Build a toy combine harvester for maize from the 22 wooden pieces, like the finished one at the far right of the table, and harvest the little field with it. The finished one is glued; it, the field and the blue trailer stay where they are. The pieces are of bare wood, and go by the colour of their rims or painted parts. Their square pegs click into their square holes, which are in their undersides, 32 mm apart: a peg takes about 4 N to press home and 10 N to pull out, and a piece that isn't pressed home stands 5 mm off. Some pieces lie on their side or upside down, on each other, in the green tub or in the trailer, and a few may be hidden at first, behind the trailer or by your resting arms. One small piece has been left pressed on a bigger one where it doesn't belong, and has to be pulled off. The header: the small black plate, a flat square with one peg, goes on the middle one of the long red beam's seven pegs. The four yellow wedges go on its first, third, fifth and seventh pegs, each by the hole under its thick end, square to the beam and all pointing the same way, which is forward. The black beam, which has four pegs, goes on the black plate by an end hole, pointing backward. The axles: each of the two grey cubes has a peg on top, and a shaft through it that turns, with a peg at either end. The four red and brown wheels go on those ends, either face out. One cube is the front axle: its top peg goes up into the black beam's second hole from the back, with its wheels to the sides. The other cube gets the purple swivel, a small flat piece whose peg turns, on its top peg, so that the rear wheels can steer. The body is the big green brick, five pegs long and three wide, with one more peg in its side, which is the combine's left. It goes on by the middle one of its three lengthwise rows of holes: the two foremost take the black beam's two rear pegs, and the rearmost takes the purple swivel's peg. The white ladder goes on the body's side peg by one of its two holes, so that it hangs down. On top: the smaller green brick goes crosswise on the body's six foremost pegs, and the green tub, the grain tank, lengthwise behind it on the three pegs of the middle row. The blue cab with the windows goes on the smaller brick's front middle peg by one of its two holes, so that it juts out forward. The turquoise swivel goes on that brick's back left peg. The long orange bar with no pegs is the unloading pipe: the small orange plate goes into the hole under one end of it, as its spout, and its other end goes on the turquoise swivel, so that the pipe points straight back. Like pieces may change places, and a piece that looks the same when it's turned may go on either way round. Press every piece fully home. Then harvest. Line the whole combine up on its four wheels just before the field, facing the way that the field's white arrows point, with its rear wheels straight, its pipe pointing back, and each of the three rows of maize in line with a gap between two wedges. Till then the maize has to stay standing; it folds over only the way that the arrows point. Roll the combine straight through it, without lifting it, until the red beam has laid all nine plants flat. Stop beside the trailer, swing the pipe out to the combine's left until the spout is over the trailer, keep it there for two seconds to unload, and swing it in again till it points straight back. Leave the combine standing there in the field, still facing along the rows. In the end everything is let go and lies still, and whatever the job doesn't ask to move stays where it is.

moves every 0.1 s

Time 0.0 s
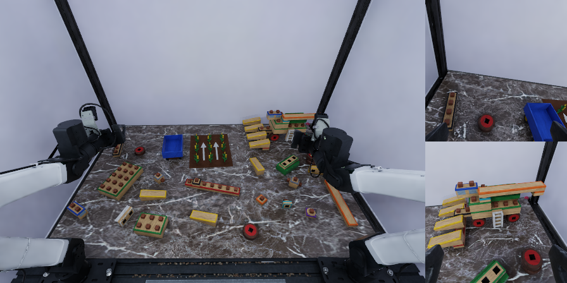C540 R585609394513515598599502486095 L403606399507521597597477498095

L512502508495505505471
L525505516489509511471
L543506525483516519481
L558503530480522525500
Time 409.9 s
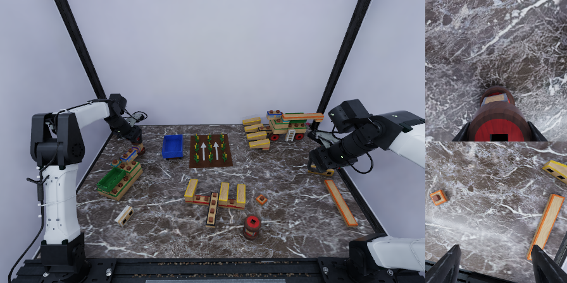C540 R580615356489591539596500527063 L407645427514593535593499464051

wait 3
L499502501
L499502501500499500490
L499502501
L499502501
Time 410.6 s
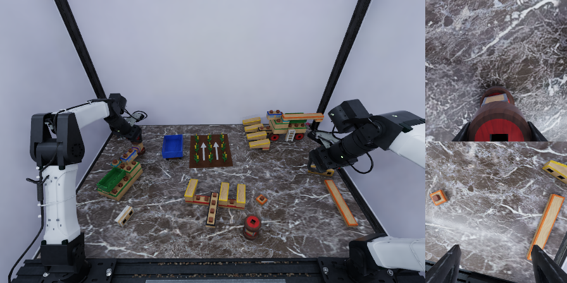C540 R580615356489591539596500527063 L407644427515592535593499464051

L499503501
L499503500
L499503500
L499503500
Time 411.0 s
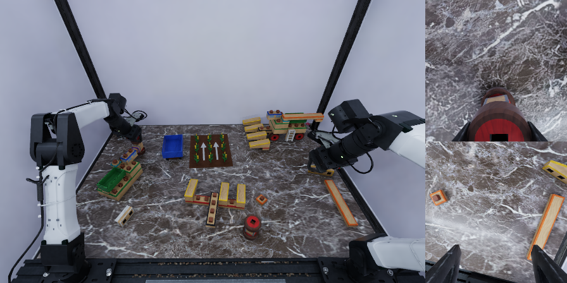C540 R580615356489591539596500527063 L406645427514592536593499465051

L499503499
L499503499
L500503499
L500502499
L500502499
L500502499
L500502499
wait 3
L500503500
L500505500
L500505500
L500504501
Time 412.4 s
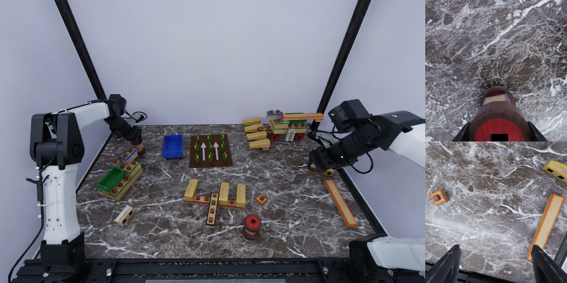C540 R580615356489591539596500527063 L406645427514592535594499465051

L500503501
L500503501
L500503501
L500503500
L500503500
L500502500
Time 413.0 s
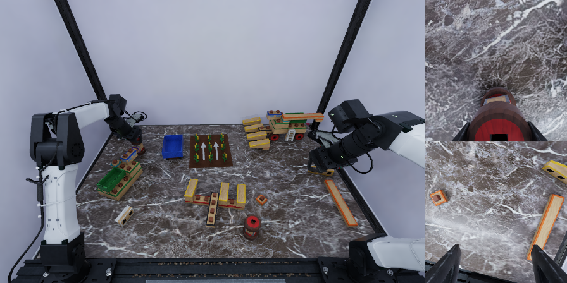C540 R580615356489591539596500527063 L406646427514592536594499465051

L500502500
hold
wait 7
L500503500
L500504500
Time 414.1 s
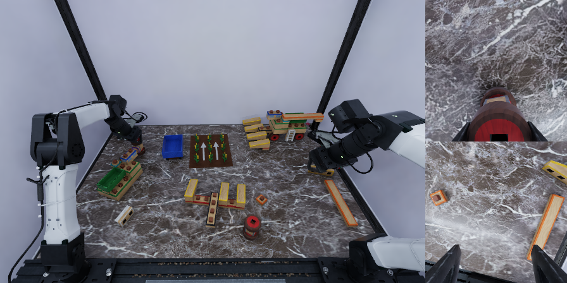C540 R580615356489591539596500527063 L406646427514592535594499465051

L500503500
L500502500
L500502500
L500502500
L500502500
L500502500
hold
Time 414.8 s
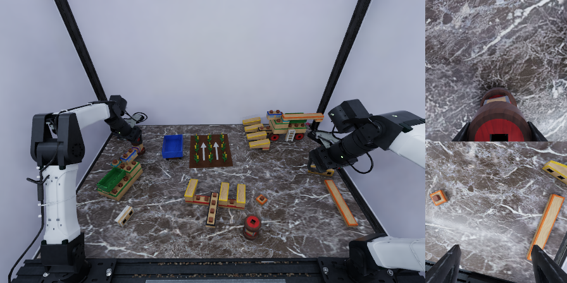C540 R580615356489591539596500527063 L406647428514592536594499465051

hold
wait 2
L501502499
L501503499
L501503499
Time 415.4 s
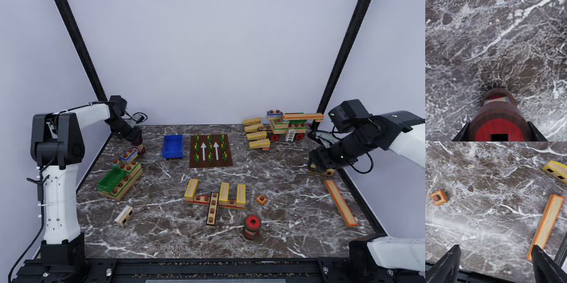C540 R580615356489591539596500527063 L406647428514592536594499465051

L501503499
L500508495498500501490
L500514491495500501490
L499519488493500501490
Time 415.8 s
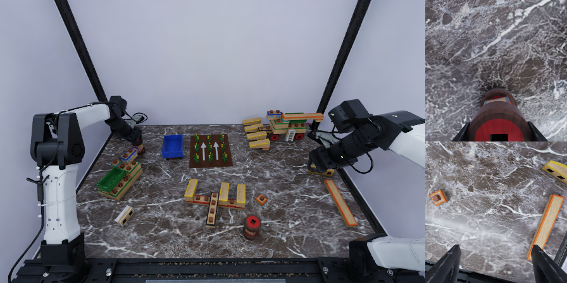C540 R580615356489591539596500527063 L406647428514592536594499465051

L499524484491500501490
L499529480489500501490
L499534476487500501490
L499540473484500501490
L499545469482500501490
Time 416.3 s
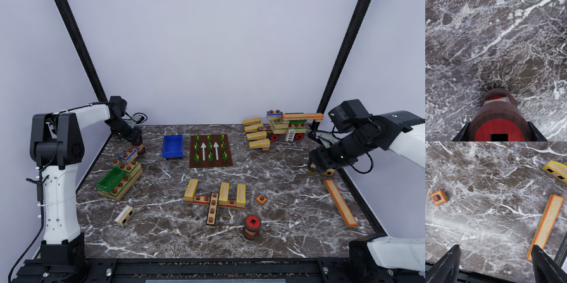C540 R580615356489591539596500527063 L406647428514592537594499465051

L500545469482497500490
L501544470482494500490
L500544469482500501490
L498544470482507501490
L499544470482505501490
